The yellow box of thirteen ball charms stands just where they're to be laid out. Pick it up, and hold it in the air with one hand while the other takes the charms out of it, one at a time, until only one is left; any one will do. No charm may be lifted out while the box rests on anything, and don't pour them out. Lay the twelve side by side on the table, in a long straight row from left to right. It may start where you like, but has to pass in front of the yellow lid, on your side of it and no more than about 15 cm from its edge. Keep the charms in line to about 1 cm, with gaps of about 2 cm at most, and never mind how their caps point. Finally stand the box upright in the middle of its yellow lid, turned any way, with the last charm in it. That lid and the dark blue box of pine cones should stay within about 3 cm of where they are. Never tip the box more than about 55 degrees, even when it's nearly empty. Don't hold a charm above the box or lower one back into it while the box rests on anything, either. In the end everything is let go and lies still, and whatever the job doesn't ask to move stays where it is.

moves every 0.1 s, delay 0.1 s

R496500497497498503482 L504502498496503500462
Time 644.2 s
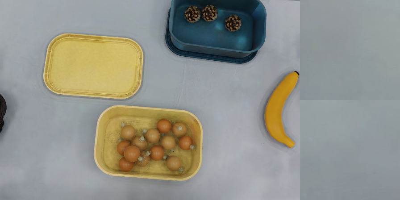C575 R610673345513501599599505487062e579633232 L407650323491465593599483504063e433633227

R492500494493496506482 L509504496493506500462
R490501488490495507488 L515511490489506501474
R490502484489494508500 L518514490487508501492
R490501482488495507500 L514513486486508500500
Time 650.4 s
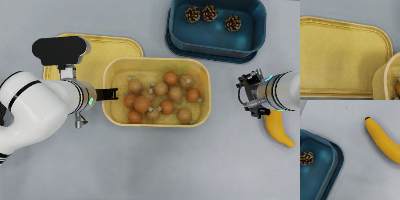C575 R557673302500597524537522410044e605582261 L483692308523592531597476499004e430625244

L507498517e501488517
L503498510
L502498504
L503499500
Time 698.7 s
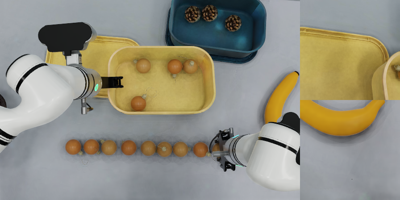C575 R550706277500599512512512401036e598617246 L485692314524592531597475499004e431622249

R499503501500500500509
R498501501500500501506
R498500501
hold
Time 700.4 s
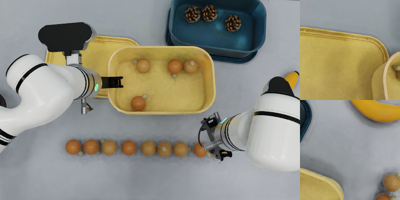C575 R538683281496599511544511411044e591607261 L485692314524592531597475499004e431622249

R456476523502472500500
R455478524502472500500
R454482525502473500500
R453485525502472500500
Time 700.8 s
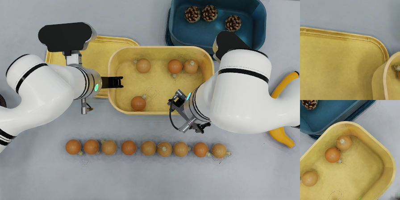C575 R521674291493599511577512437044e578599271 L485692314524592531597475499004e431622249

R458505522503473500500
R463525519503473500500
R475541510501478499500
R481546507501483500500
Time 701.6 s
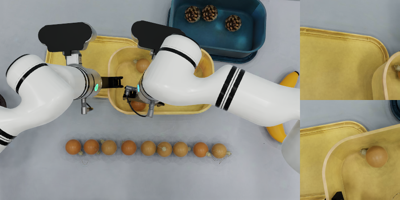C575 R501694303487599510598514486044e559603271 L485692314524592531597475499004e431622249

R499511499500500500471
R500506498500500500471
R500503499500500499480
R501502499500500499480
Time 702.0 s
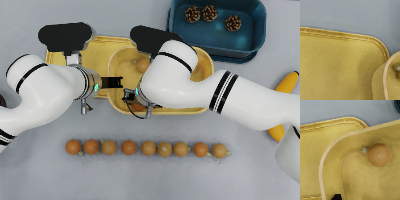C575 R500698302487599510598515486036e557605270 L485692314524592531597476499004e431622249

R501501499500500499480
hold
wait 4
R502488499
R504475499
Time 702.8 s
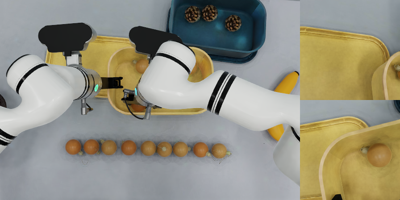C575 R501698302488599510598513486036e557604270 L486692314524592531597475499004e431622249

R508458500500503501490
R512447499500506501490 L498500500
R527453494500511500490
R539463489500516500490 Le495495504
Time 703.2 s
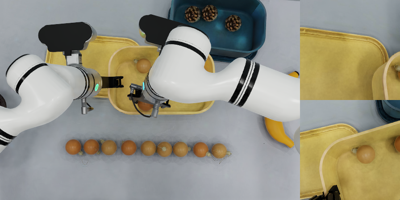C575 R505682299489599510597513478036e564599272 L486692314524592531597475499004e431622249

R551485483499518499490 Le494494504
R554501481500518499490
R556512478499519499490
R555515478499519500490e547520472
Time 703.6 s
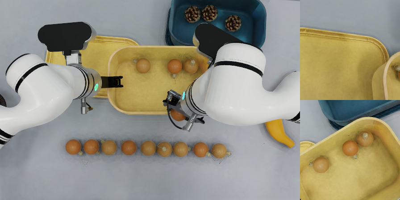C575 R524677292493599511588511453036e581599269 L485692314524592531597475499004e430621250

R555518478499519500490e545520466
R554520477499520500490
R552525478500520499490 L501494500502500503497
R549530479500519499490 L501487499503500507497
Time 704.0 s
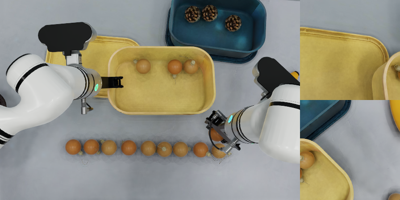C575 R546685283497599512571510431036e598606257 L485691314523592531597476499004e430620250

R538535483499514500490 L503482499505501510497
R529538489500510500490 L505480499506501511497
R515536495500506501490 L503495500502501502497e501495506
R504533498 L500510501497501494497e489498498
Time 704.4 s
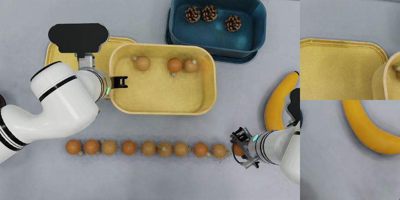C575 R560699277500599512558510419036e606611243 L487685313513592537599487498004e433619253

R498523501 L491519502494499492497
R498516501 L493521501494498490497
R498509502500500500514 L496513500497498494497
R499504501500501500509 L496505499
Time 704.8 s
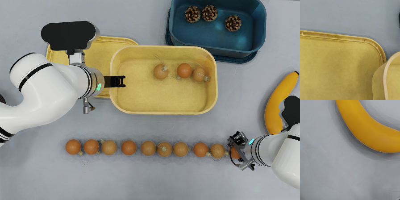C575 R561708277500599512557510418037e605614240 L486691314524592531597476498004e429619251

R498500502501500501506e499504496
R499499502
hold
hold
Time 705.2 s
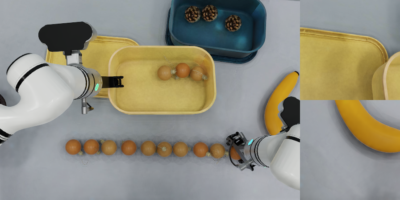C575 R561709277500599512557510419044e604616239 L486692314524592531597475499004e428619251

hold
hold
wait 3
R501487499
R502473498
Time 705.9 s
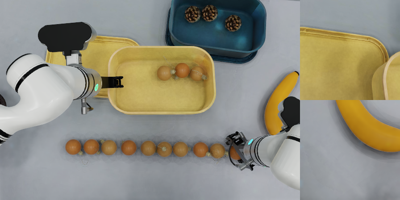C575 R560708277499599512557511418044e605615240 L486692314524592531597475499004e428619251

R496458505
R489448512501498499500
R473453526503496499500
R463463535504496499500
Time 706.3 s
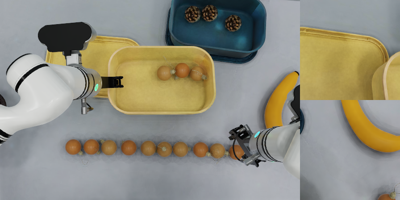C575 R557691279500599512557510418044e604610246 L486692314524592531597475499004e428619251

R453475541504495500500
R451483542503495500500
R449489543502495500500
R448492543503496499500e445494527
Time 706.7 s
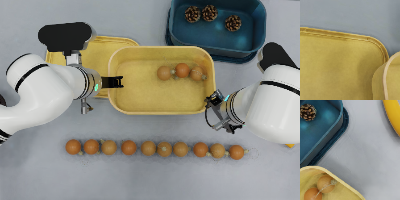C575 R541682296500599516561513422044e589606262 L486692314524592531597475499004e428619251

R448498542503496499500e444495520
R449504540502496500500
R460516536502498500500
R469526531502498500500
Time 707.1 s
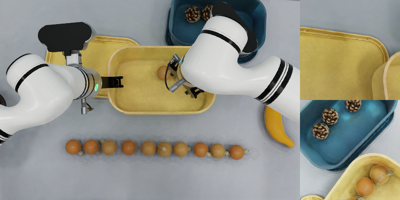C575 R522683313499598520565515426044e569604270 L486692314524592531597475499004e428619251

R483532519
R492532511
R498525505
R499517503
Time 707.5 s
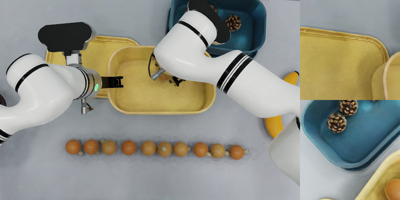C575 R516695321499598521566516427044e556604270 L486692314524592531597475499004e428619251

R499509501500500499471
R499504500500500499471
R498500500500499500480
R499500500500499500480
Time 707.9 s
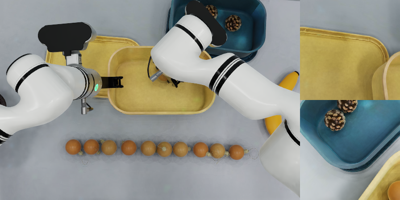C575 R516698322499598520566516427036e554605269 L485692314524592531597475499004e428619251

R500500500500500500480
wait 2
R500487496
R501475493
R509462486500502500490
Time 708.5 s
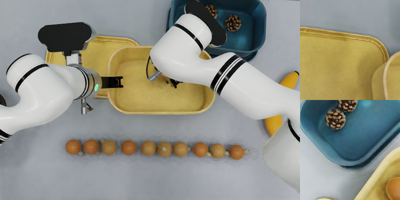C575 R515695320499598520566516427036e556605270 L485692314524592531597475499004e428619251

R516454478500506500490
R529462471500510500490
R540473466499514500490
R550489463498516500490
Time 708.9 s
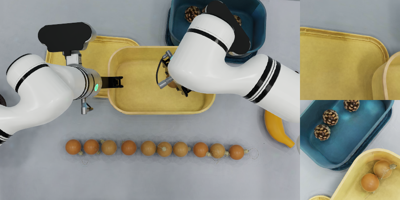C575 R522679310501598520557516419036e568603270 L485692314524592531597475499004e428619251

R552497463498516500490
R554506463498517500490
R554510465499517500490e542521467
R554516465498517500490e540521461
